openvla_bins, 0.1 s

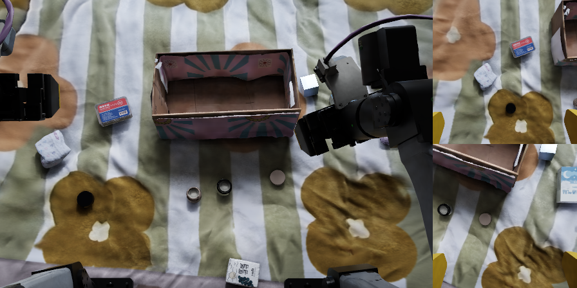R 193 -32 644, -14 3 99, 93 -35 14, 88. L -302 -73 578, -1 -12 99, 100 1 1, 93. Camera 865, 1 -38 -93

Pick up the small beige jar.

119 131 133 128 125 117 224 128 128 128 128 128 128 255
